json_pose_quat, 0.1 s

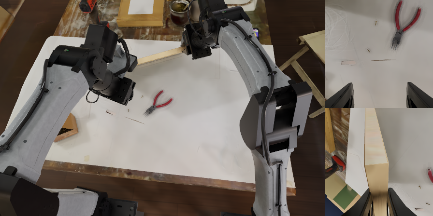R 515 16 179, 38 47 -79, -77 -32 -56, 17. L 317 190 193, 32 -5 -95, -30 -95 -5, 55. Camera 5 -3 721, 45 11 -88, 11 -99 -7
{"right": {"position": [0.515, 0.016, 0.179], "rotation": [0.318, -0.810, 0.491, -0.042], "gripper": 0.017}, "left": {"position": [0.317, 0.190, 0.193], "rotation": [0.002, 0.975, -0.153, 0.164], "gripper": 0.055}}

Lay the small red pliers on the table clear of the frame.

{"right": {"rotation": [0.318, -0.810, 0.491, -0.043], "gripper": 0.014}, "left": {"position": [0.328, 0.172, 0.155], "rotation": [-0.010, 0.973, -0.189, 0.135], "gripper": 0.046}}
